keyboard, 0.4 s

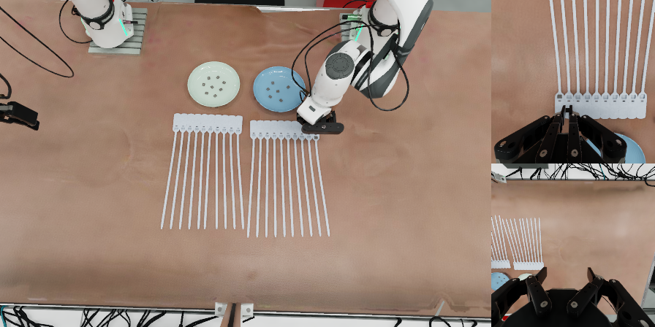R -497 614 289, 0 100 9, -100 -1 5, 89. L 247 973 458, 2 100 -2, -100 2 3, 12. Camera 1022, 1 95 31, 100 -1 0

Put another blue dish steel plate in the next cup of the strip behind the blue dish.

L> d3 f17 s8 x1
